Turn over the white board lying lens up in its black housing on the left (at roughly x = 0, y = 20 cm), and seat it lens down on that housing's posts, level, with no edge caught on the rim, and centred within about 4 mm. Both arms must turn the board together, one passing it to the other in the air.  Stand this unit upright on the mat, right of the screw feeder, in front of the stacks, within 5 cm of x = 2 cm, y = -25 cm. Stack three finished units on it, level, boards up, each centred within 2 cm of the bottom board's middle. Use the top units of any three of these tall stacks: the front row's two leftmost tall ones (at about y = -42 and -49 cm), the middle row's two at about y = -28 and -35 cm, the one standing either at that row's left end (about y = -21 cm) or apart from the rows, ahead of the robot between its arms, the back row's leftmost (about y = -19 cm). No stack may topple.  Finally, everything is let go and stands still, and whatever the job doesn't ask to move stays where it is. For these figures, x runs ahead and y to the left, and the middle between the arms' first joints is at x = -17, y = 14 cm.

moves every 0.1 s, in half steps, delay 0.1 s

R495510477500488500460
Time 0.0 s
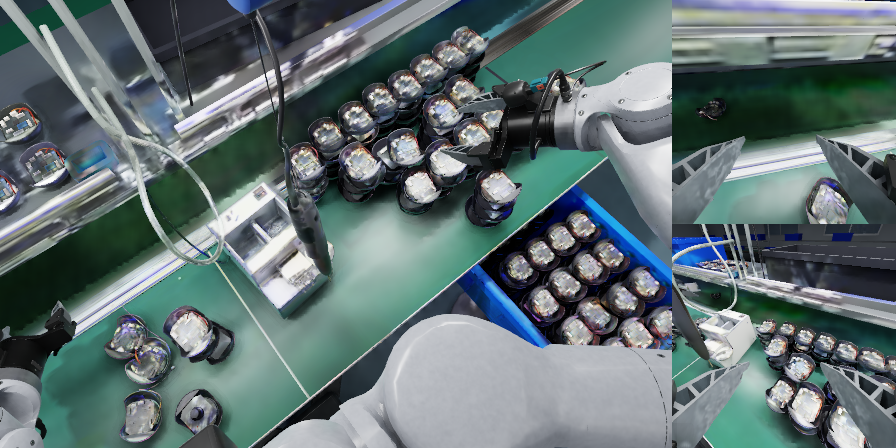C567 R542647353425557534542500591082e593601254 L374681287462559571587498549083e415663168

R489522453500476500460
R484538425500462500465
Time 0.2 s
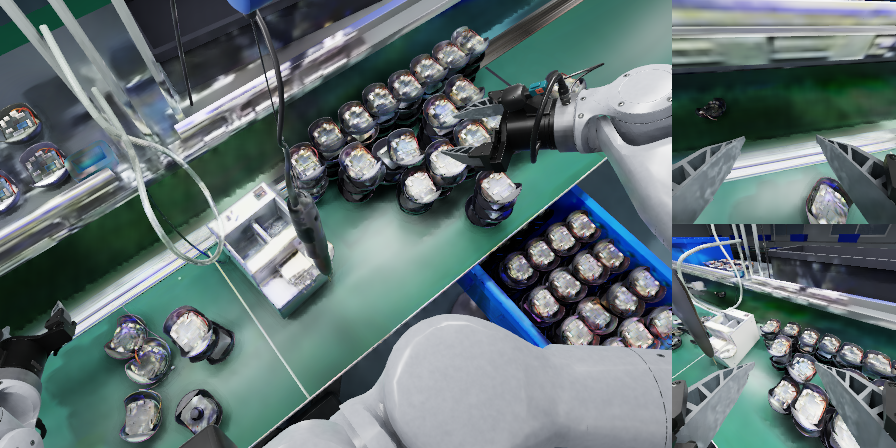C567 R541649348422557528533499594050e593601254 L374681287462559571587498549083e415663168

R483548407499452502484
R480550400497448500494
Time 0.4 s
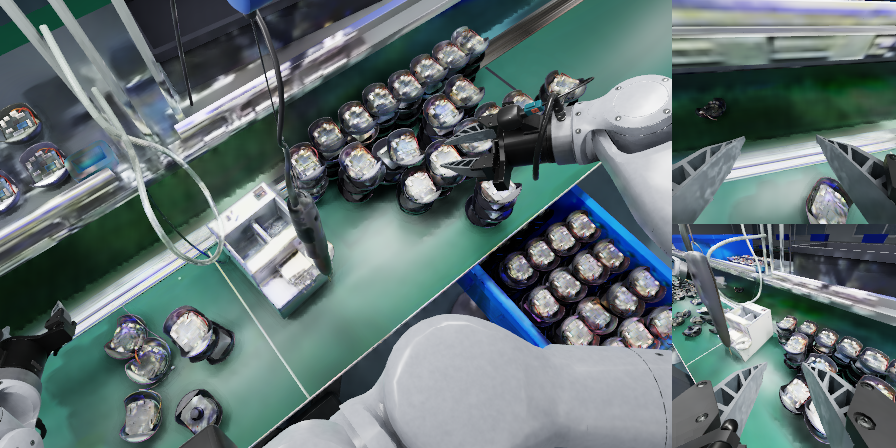C567 R539652341419556518521499598038e593601254 L374681287462559571587498549083e415663168

R479550402497448500500
R468550399499448502500
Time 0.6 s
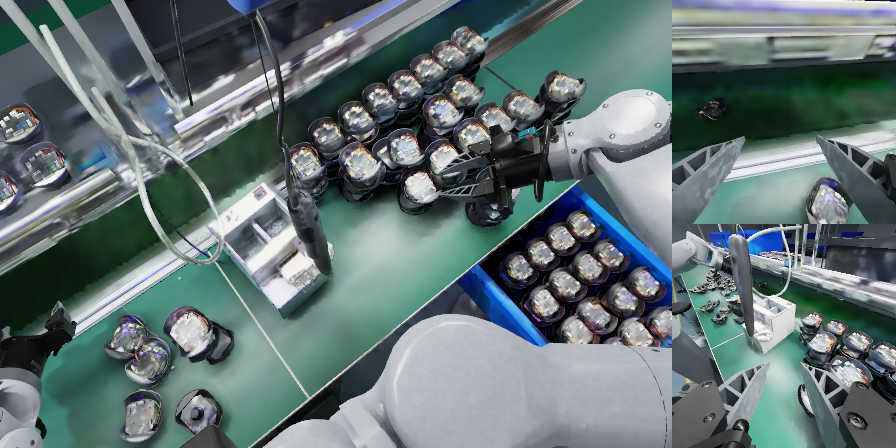C567 R538657330418557502502500600035e593602255 L374681287462559571587498549083e415663168

R460552393499448502500e498478520
R447550391499452502500e498470523
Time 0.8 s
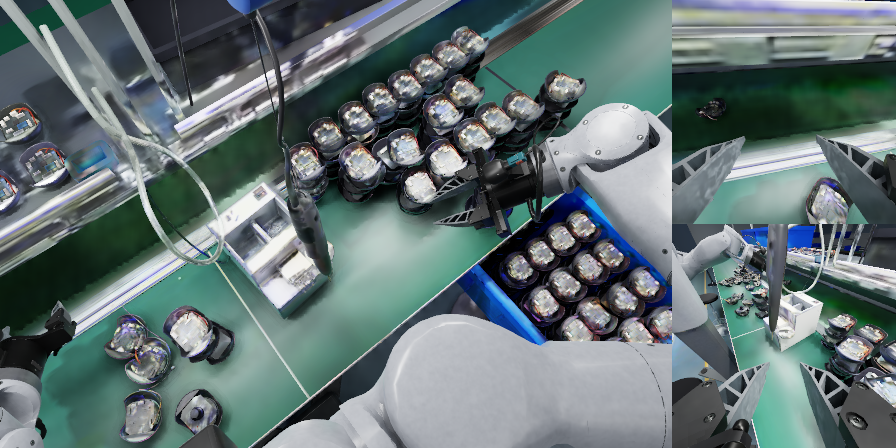C567 R534662320418556487483499599035e593601256 L374681287462559571587498549083e415663168

R442552391496456499500
R433548394496462502500
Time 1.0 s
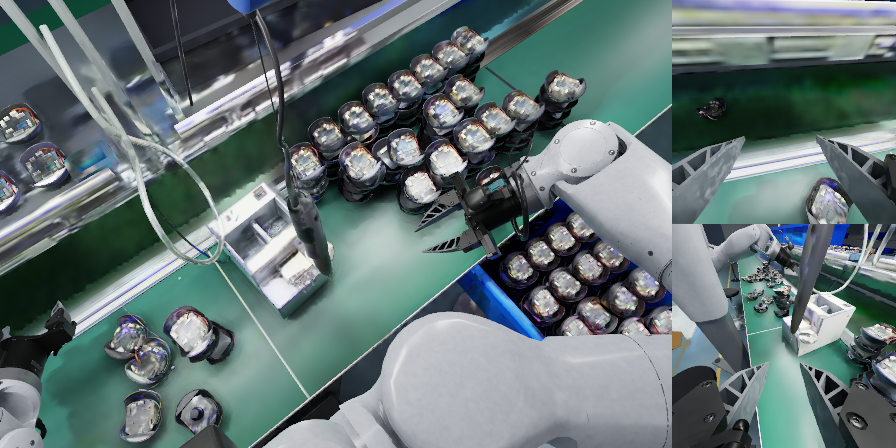C567 R529668309422556474467499594035e593599259 L374681287462559571587498549083e415663168

R423542401497468505500
R415538406497476505500e496492529
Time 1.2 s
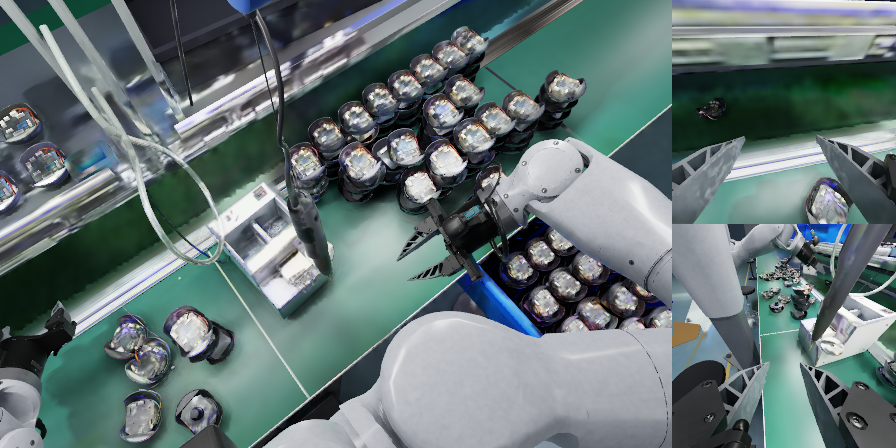C567 R520674297426555462454499589035e593599261 L374681287462559571587498549083e415663168

R411536408496482502500e496494534
R409534407496490499500
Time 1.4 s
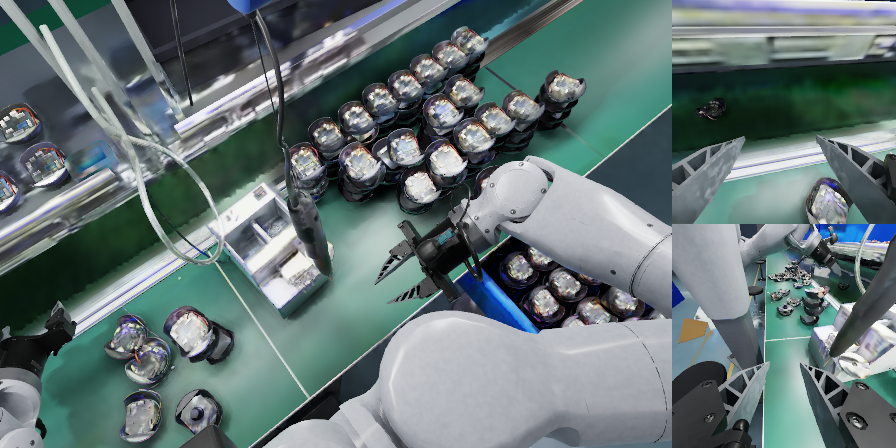C567 R513677291427555459450499587035e593598263 L374681287462559571587498549083e415663168

R403530412
R401524415498502503500
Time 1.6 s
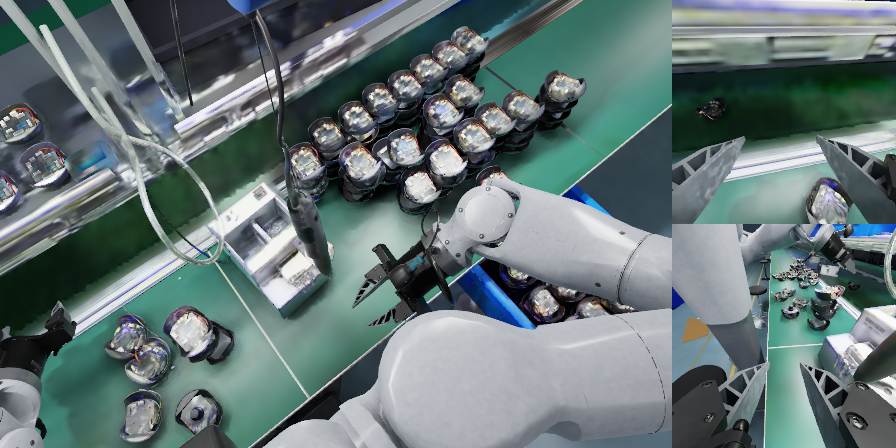C567 R504680283428555457448499586035e592599266 L374681287462559571587498549083e415663168

R400522417499506502500
R396522419497508500500
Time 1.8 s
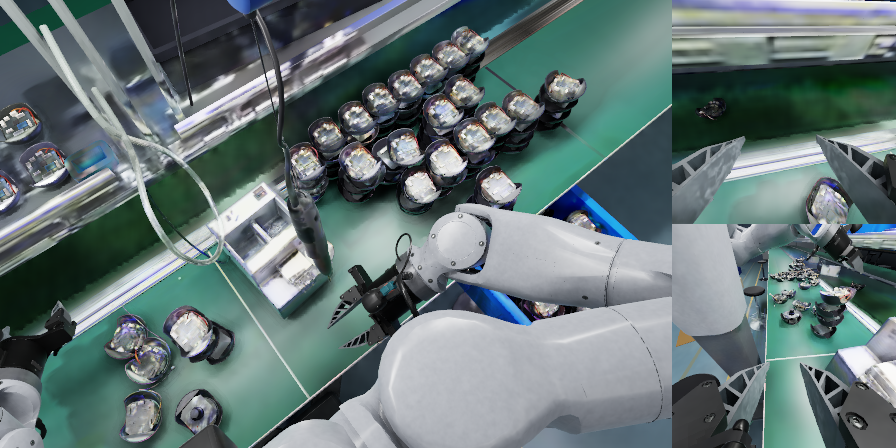C567 R491684274427555460452499588035e591600272 L374681287462559571587498549083e415663168

R393520419497510500500
R392524424498514499500
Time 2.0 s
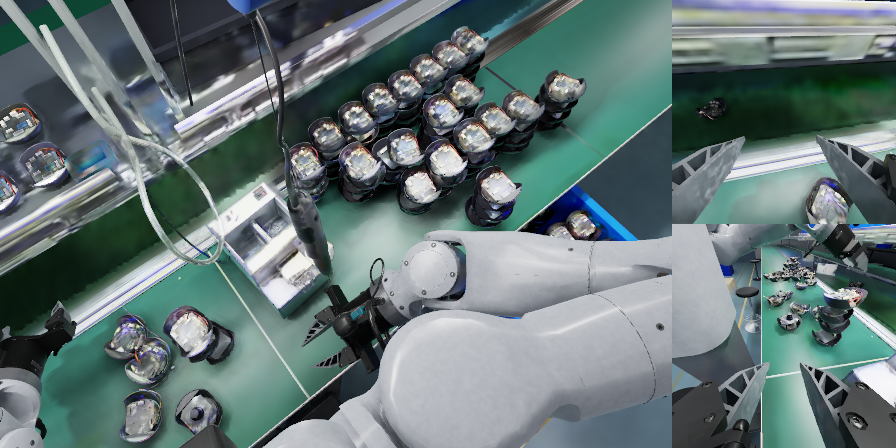C567 R483686269425555464456499590035e589602278 L374681287462559571587498549083e415663168

R390524427498518499500
R389526432497522498500
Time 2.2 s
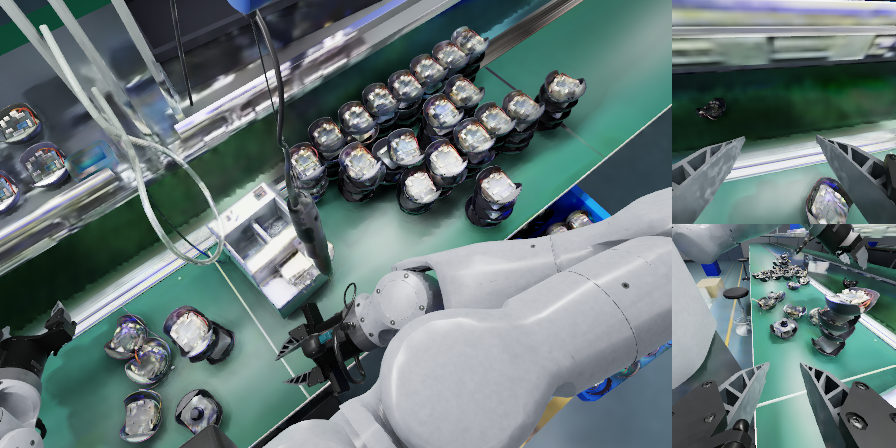C567 R471689264422556472465499594035e582606291 L374681287462559571587498549083e415663168

R388532430498524496500
R405532430498520496500e306604605
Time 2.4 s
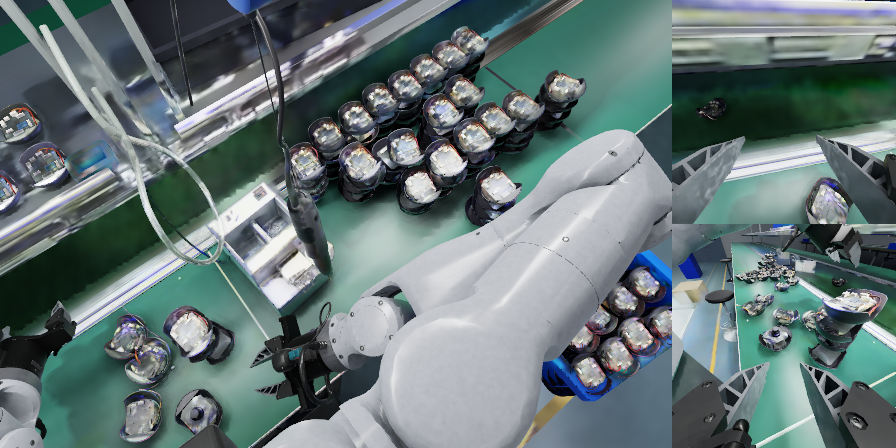C567 R458693261419557484479498598035e563614310 L374681287462559571587498549083e415663168

R418524432497516498500e346606548
R457512450496506499500
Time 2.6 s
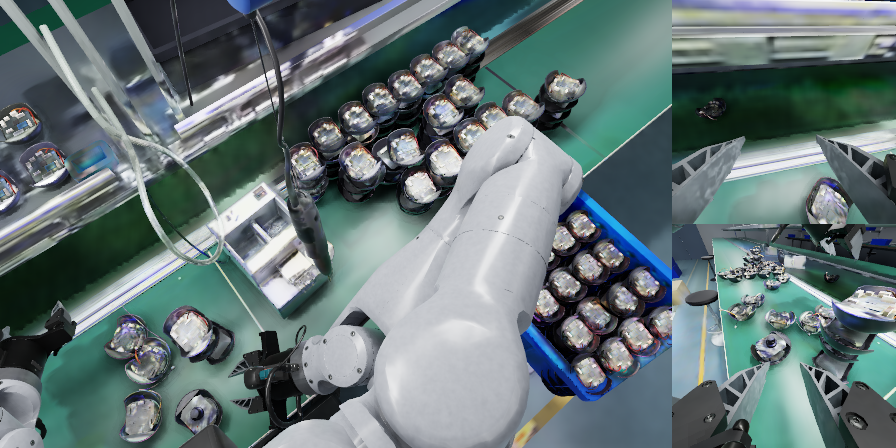C567 R450695256419558490487498599035e548622317 L374681287462559571587498549083e415663168

R488502472
R500502493
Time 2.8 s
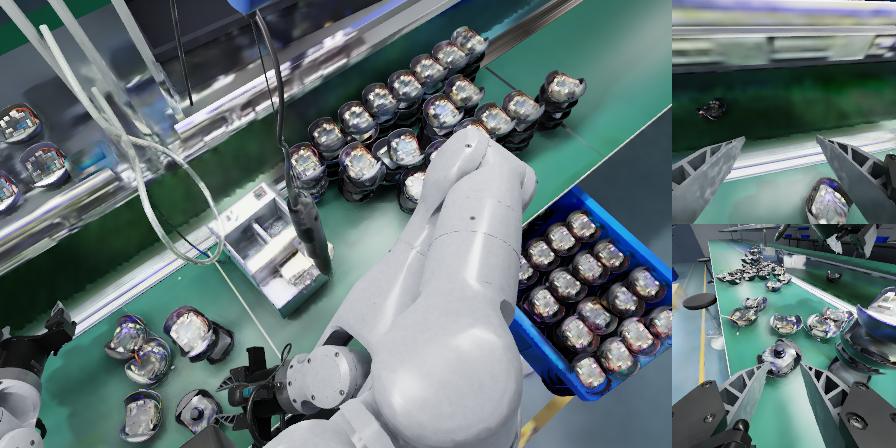C567 R448696252419558489486500599035e543626318 L374681287462559571587498549083e415663168

hold
hold
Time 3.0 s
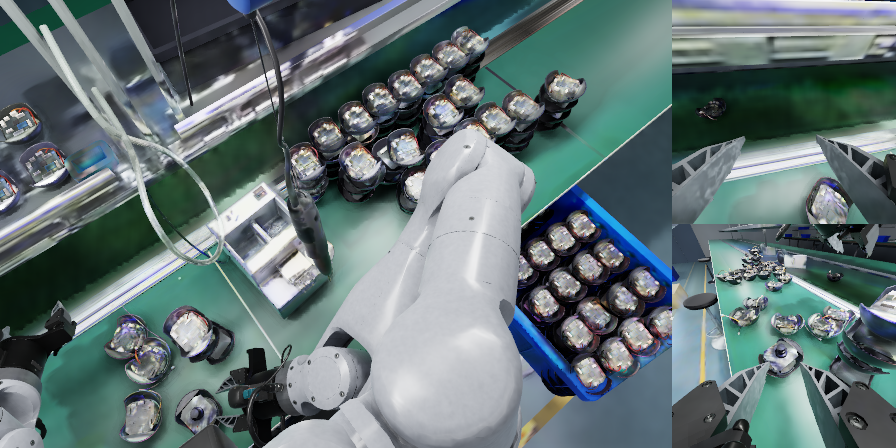C567 R448696252419558489486500599035e543627318 L374681287462559571587498549083e415663168

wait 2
R483510496
R466518489
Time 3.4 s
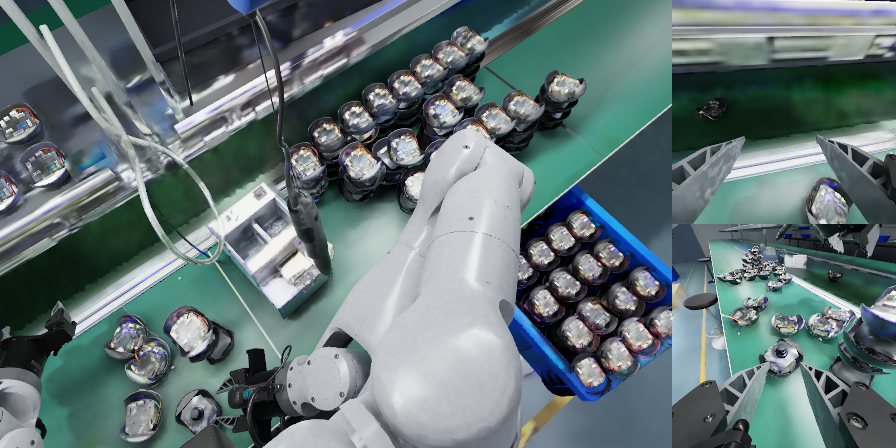C567 R447696252419558489487500599035e541628318 L374681287462559571587498549083e415663168

R460520484
R463520483
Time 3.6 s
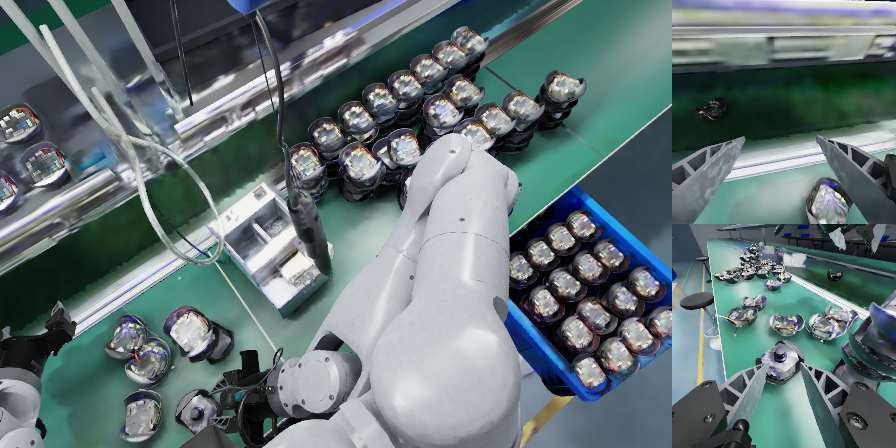C567 R444698252419558489487499599035e538630318 L374681287462559571587498549083e415663168

R469518488
R475516490
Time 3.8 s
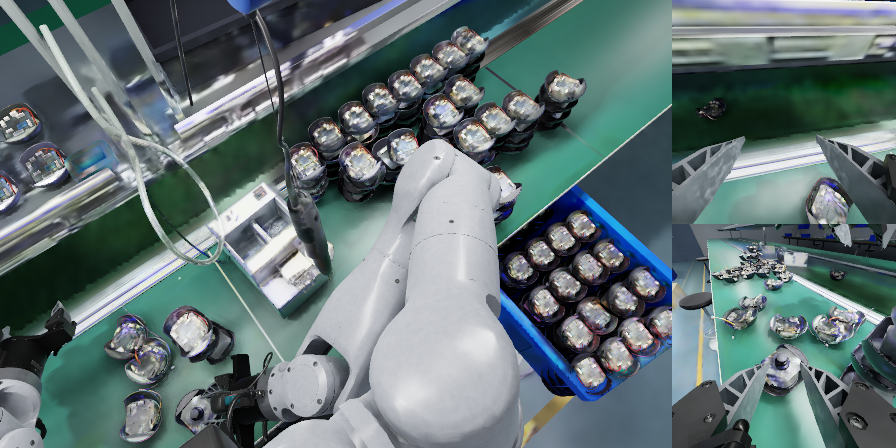C567 R440700250419558489486499599035e533633318 L374681287462559571587498549083e415663168

R479514492
R480514493
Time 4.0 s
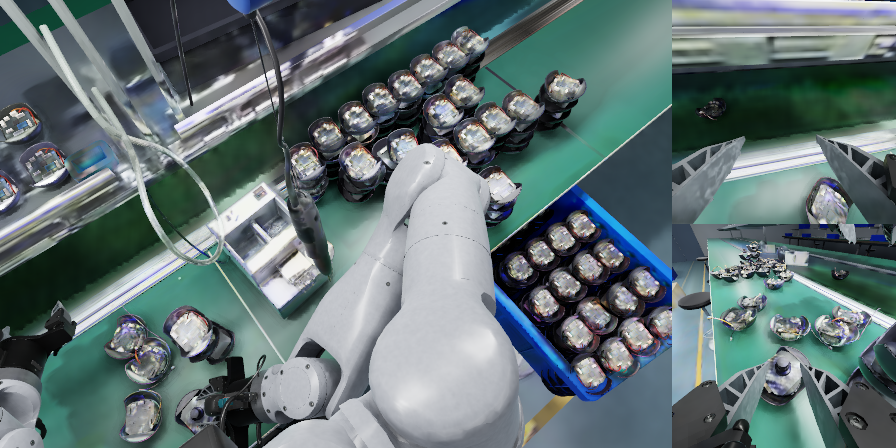C567 R438702250419558489486499599035e530635317 L374681287462559571587498549083e415663168

R488508496
R497502498
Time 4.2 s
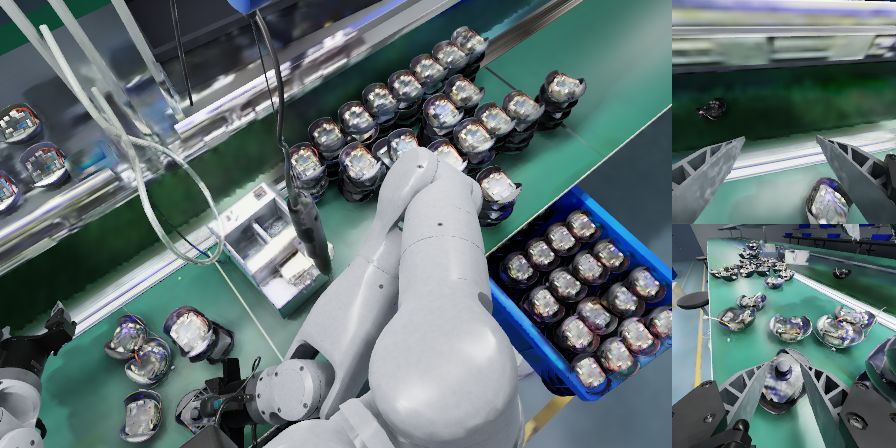C567 R436703249419558489486499599035e529636317 L374681287462559571587498549083e415663168

hold
hold
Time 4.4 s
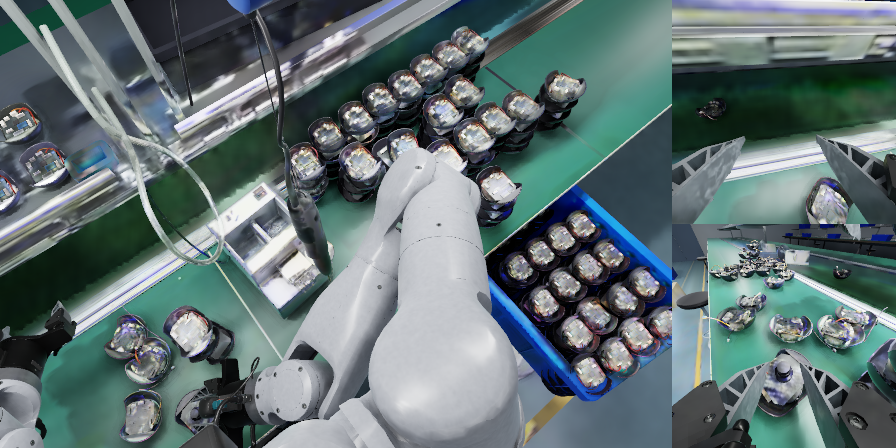C567 R436703249419558489486499599035e529636317 L374681287462559571587498549083e415663168

R500500500499500502472 L513494495507506510481
R500500500499500502472 L528490488515514520481
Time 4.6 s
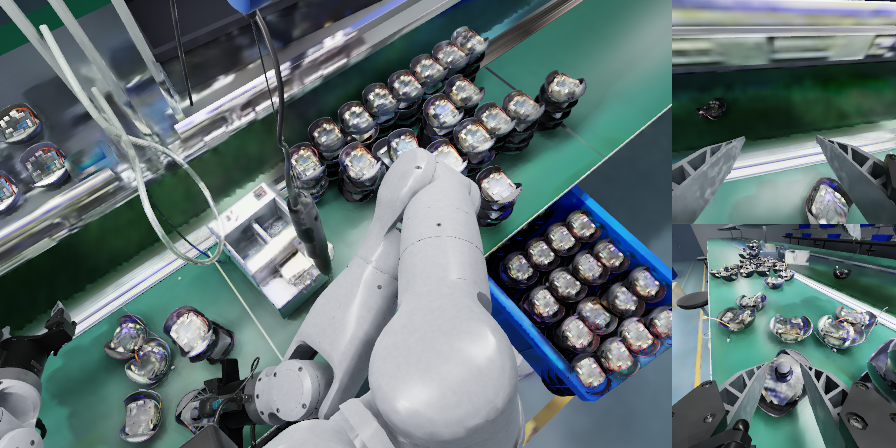C567 R436703249419557489486500599022e529636317 L374679287460556573588500548074e415662165

R501502498498500499485 L552494475520524531489
R503502500500500497494 L562490471525530537500
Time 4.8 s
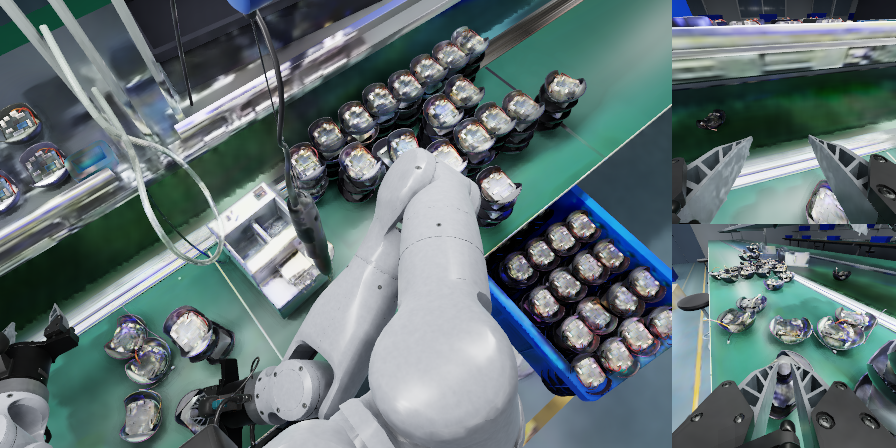C567 R436703249418557489486500599013e529636317 L378677286460544581591506542064e415656156

R503478500500498500494 L571494465524532539500e491418415
R502454501500498500494 L570494464526530540500
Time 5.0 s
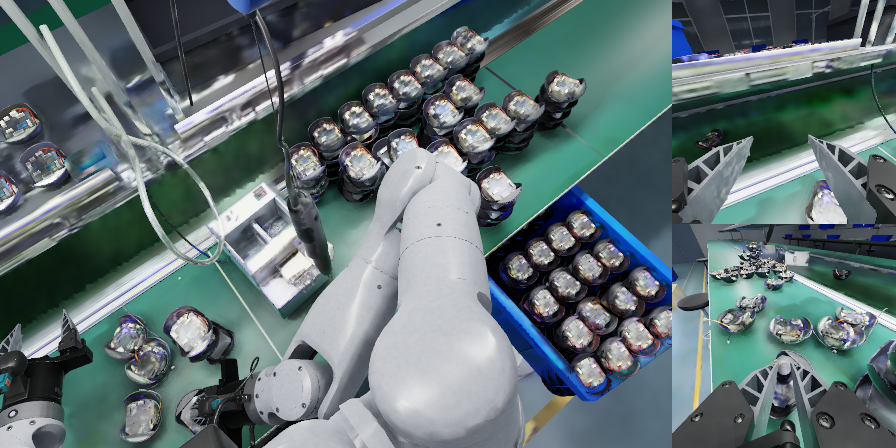C567 R436702249419558488486500599013e529635317 L384674283464528589593516533064e414649148

R503428510493502507490 L570496466526530540500
R508414520487504515490 L567498467526530540500
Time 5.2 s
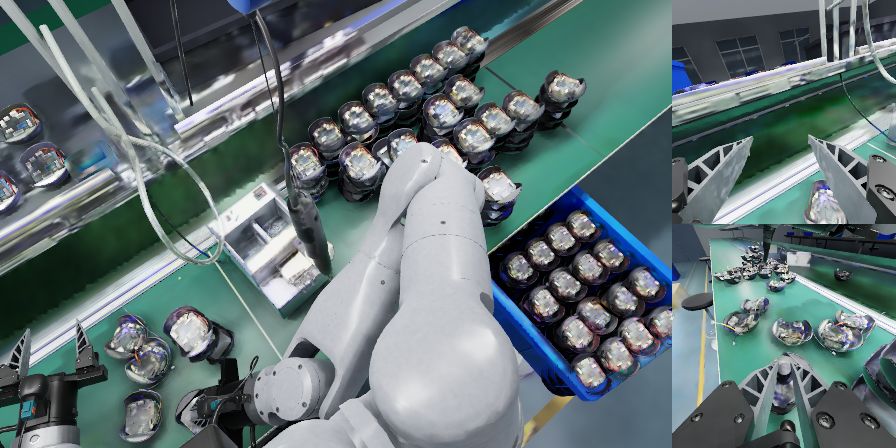C567 R437695249418556487485502599013e532632318 L392671280471512595593528525064e414643143

R523418536474506526490 L565494467524530539500
R534424549465508532490 L564492469526530540500
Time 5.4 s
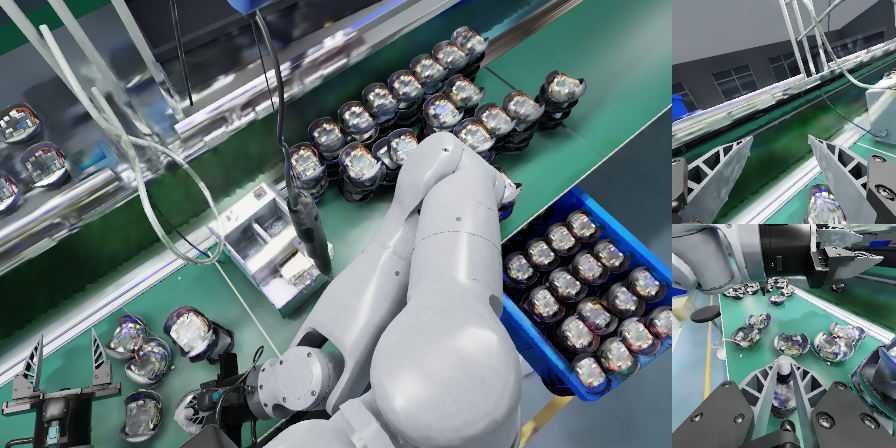C567 R438685250413546481485511598013e541627318 L399669277481498598590540518064e414641141

R544436563464512531490 L562488471528530540500
R542436562462512532490 L560490471528528540500
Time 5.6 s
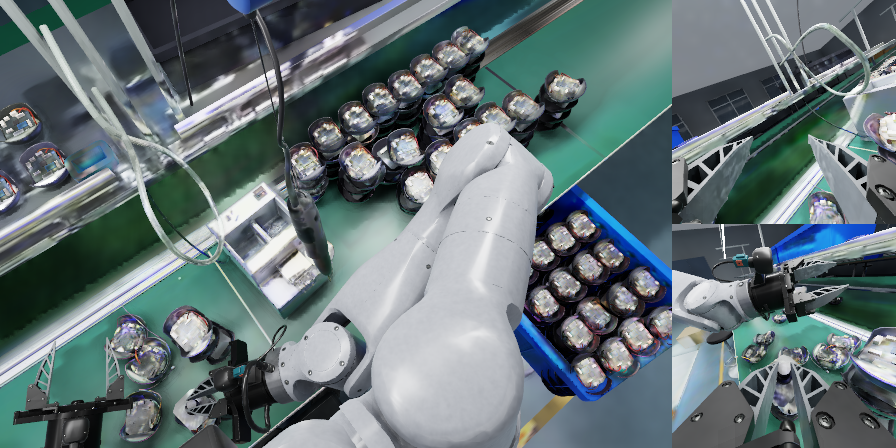C567 R442680253409536478485520597013e550622316 L404667275491488599586549514064e414640140

R542438562464512531490 L558486473528526540500
R542438562464512531490 L557482474529526538500
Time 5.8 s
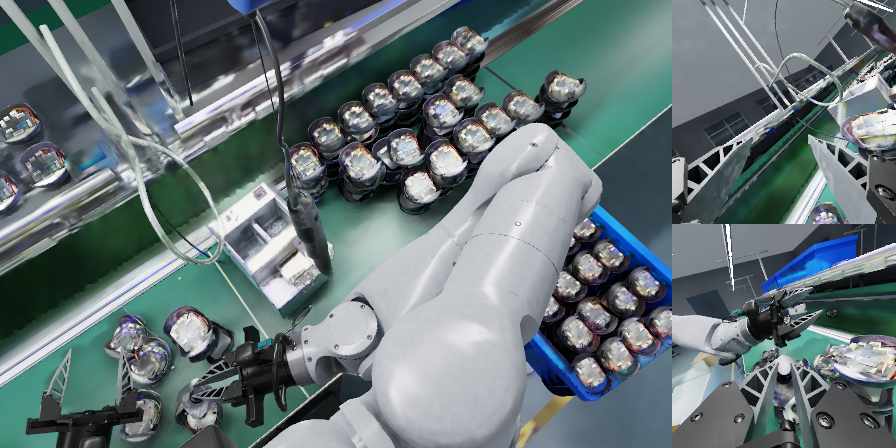C567 R447671259404518477484536592013e562617311 L413665271507475596577563511064e416642141

R542436559462510532490 L557478474531528539500
R541438556464510533490 L555478475532528542500
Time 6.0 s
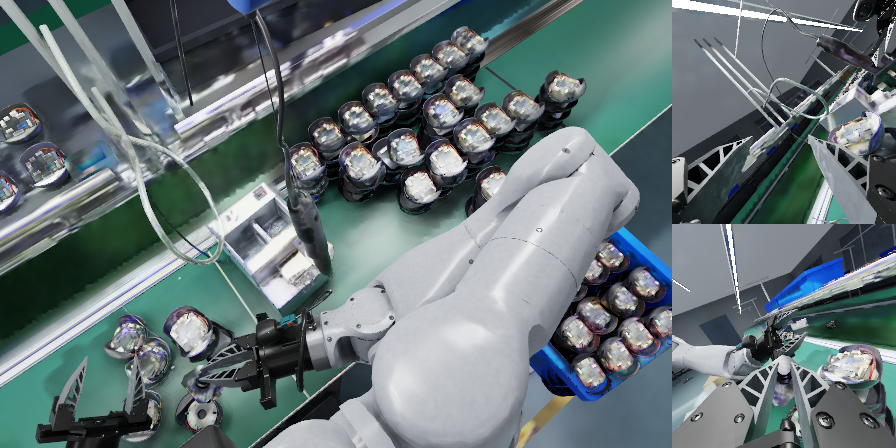C567 R451664265402503478482547586013e567614308 L420663268522466591568573510064e418645142

R541436553464510533490 L555476475532526542500e485516521
R541438549462508532490 L555474475531526539500e471508524
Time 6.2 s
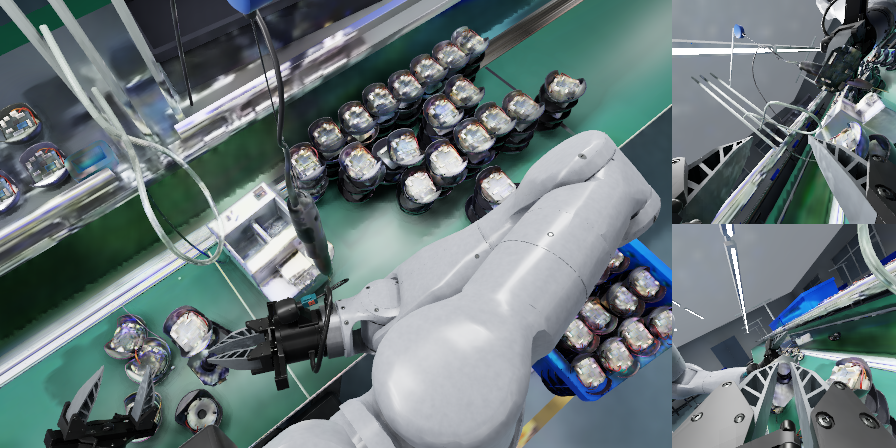C567 R455656270402487482478556579013e570613306 L426660265536460584557581514064e417647144

R534450539470506525490 L566478476530532541500
R526462528479504519490 L567476479532530542500
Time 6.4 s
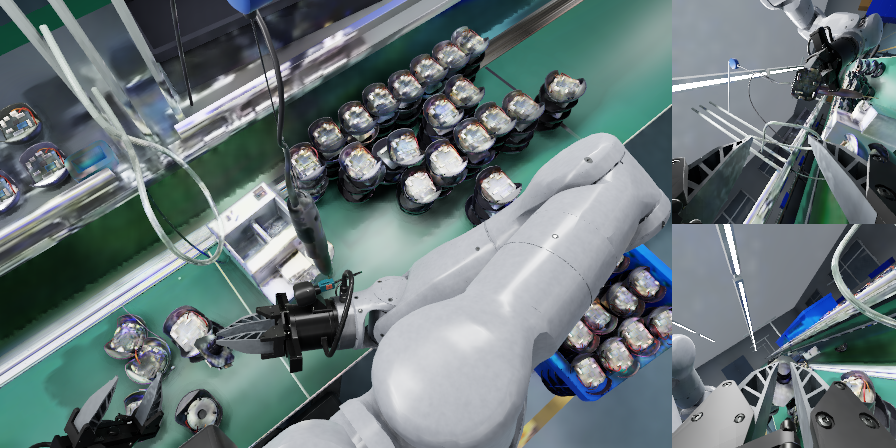C567 R458652273404478485474562574013e571612305 L432659263549459577549586516064e415647146

R514480515490502510490 L576476507527522531500e464510533
R504496505 L589476533518516523500e463514542
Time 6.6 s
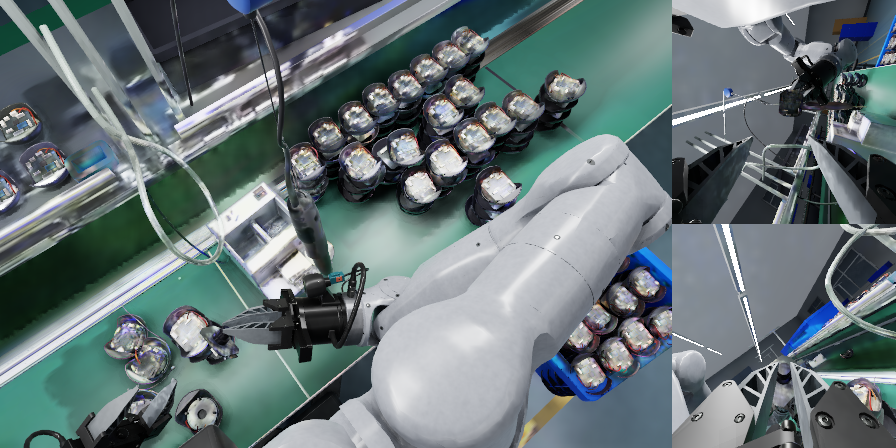C567 R461649276405471488471566570013e571612305 L441656262563458566536590523064e413649149

L578484535510512514500
L552486534505504503500
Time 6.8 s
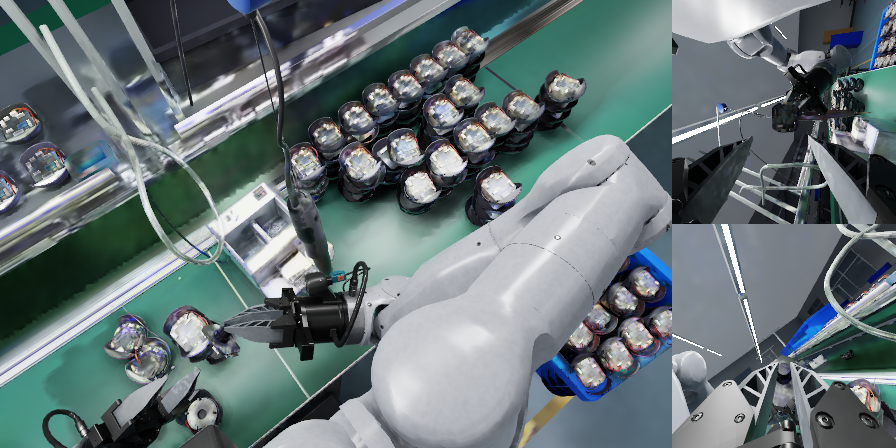C567 R461649276405471488472566570013e571612304 L449655266569461561531592524064e411651153

L524494522e491510520
L507494507e483496510
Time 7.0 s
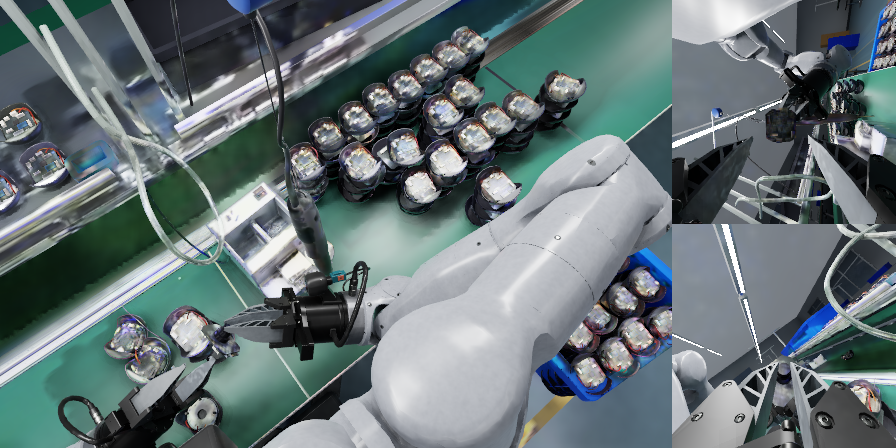C567 R461648276405471488471566570013e571612304 L452654268568460561532592524064e411653154

hold
hold
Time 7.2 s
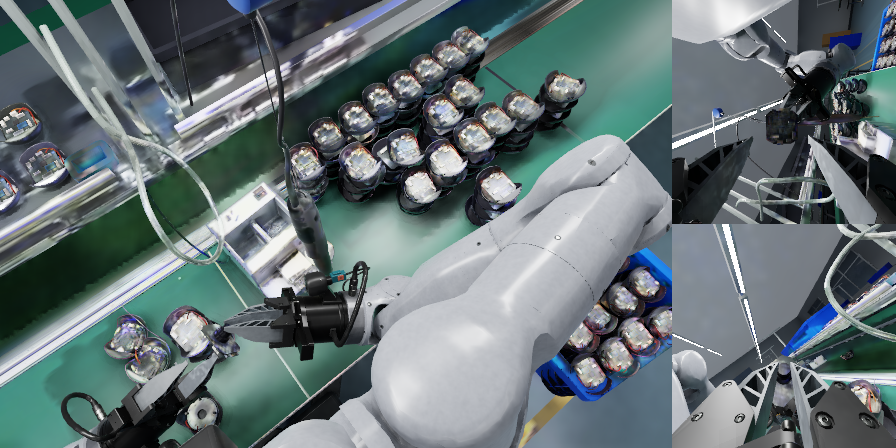C567 R461648276405471488471566570013e571612304 L453654268568460561532592525064e410652155

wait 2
L513494509
L527488521
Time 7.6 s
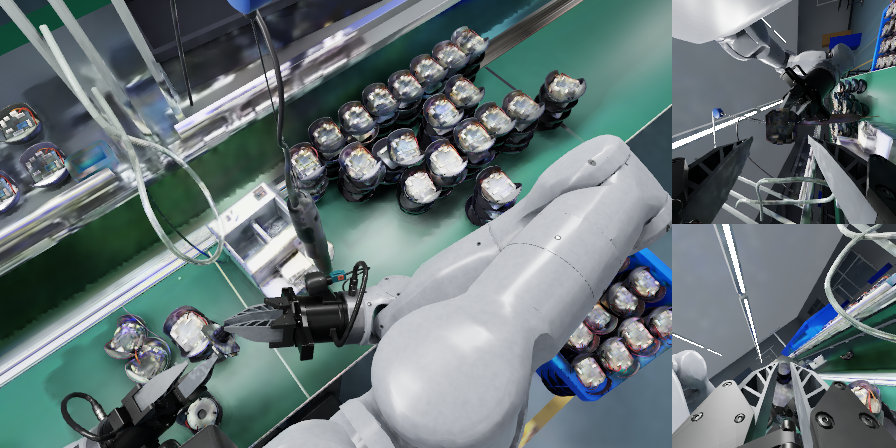C567 R461648276405471488471565570013e571612304 L453654269569461561531592524064e410653155

L528480522
L523482519e484500516
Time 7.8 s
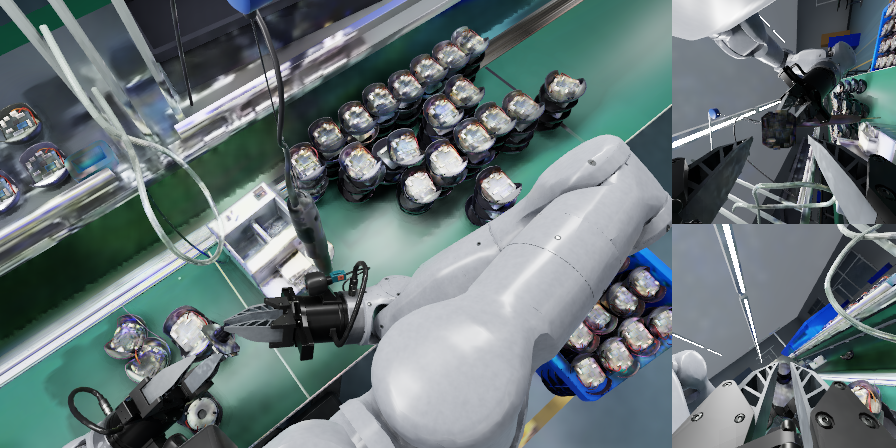C567 R461648276405471488471565570013e571612304 L456652272569461561532592524064e410654157

L520486517e478496514
L521490512
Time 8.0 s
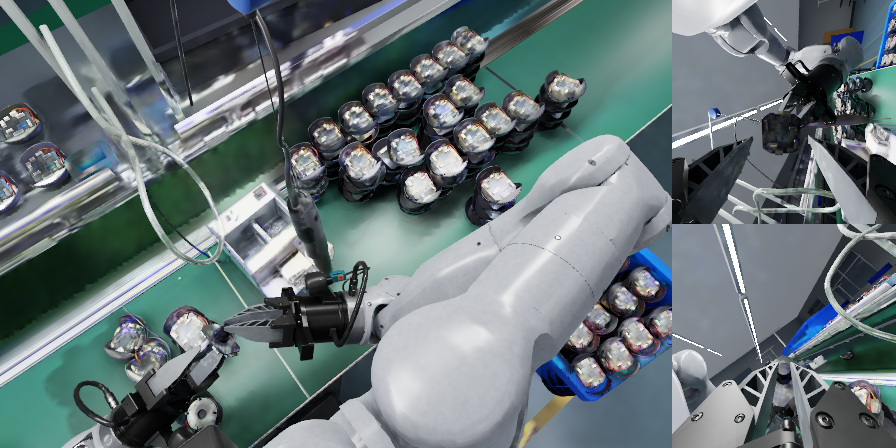C567 R461648276405471488471565570013e571612304 L458651273568460561532592525064e409654158

L510492507
L503496502
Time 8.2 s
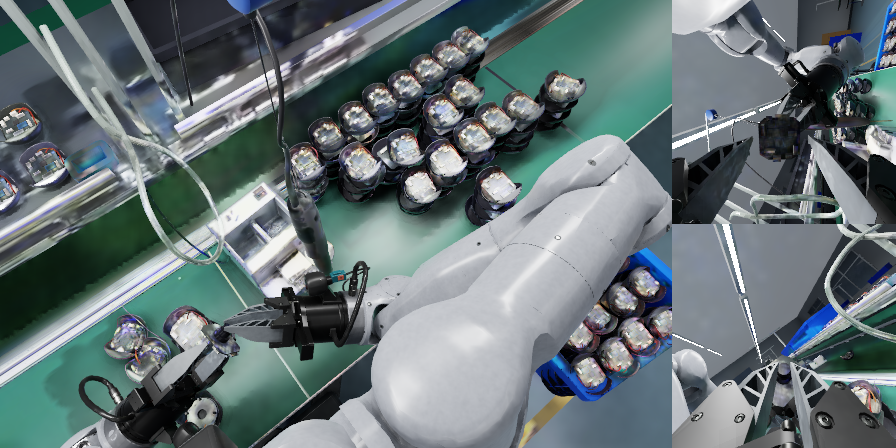C567 R461648276405471488471565570013e571612304 L459650274568460561532592524064e408654159

hold
hold
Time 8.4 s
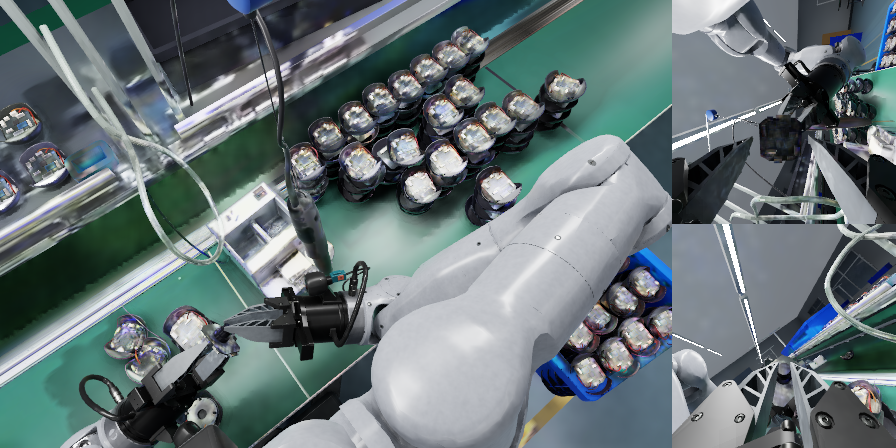C567 R461648276405471488471565570013e571612304 L459650274568460561532592524064e408654159

L502498501500498500474
L502498501500498500474
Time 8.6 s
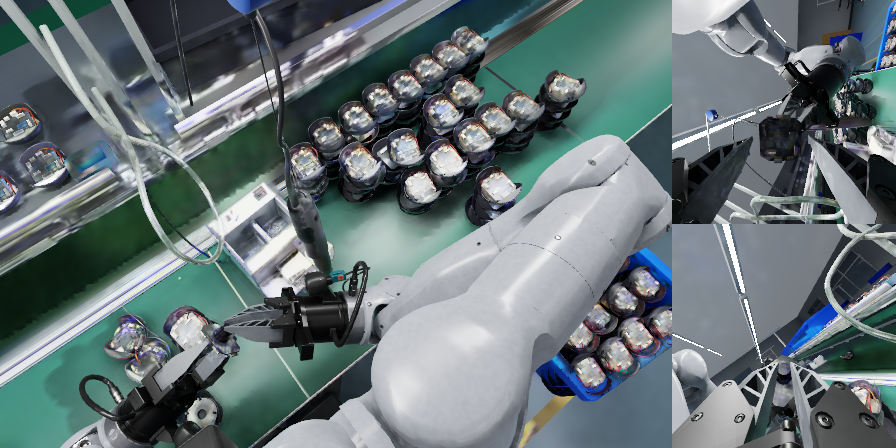C567 R461648276405471488471565570013e571612304 L459650274568460561531592525052e408654159

L501498498500500500485
L501500498500500500493
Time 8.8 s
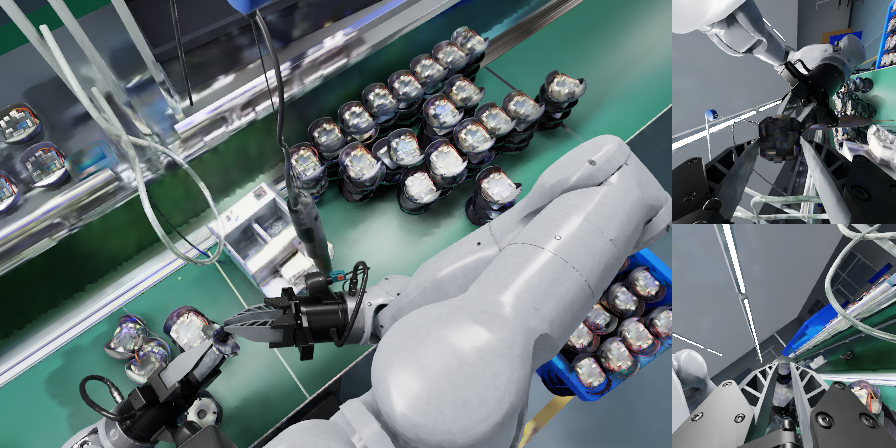C567 R461648276405471488471565570013e571612304 L459650274568460562531592525045e408654159

L500500500500500500493
L500500500500500500493
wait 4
R500500500500500500540
R500498500500500500540
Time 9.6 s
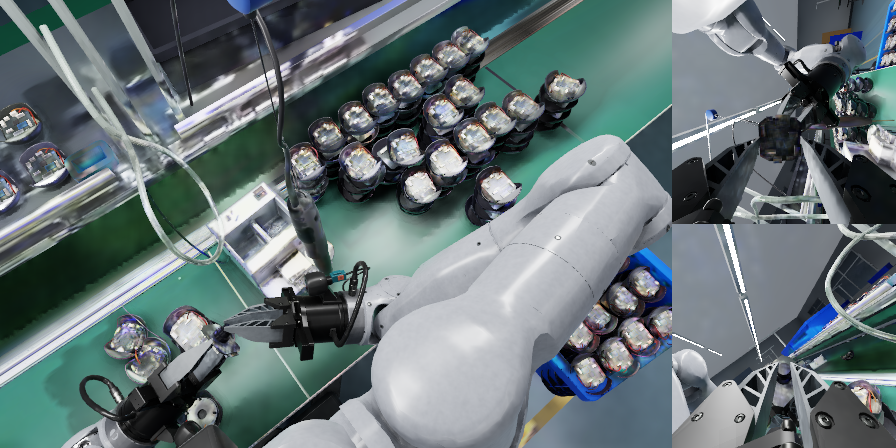C567 R461648276405471488471565570017e571612304 L459650274568460561531592525045e408654159

R520506502500500500540 L476514478496504502490
R539512503500500500537 L451530458493506507490
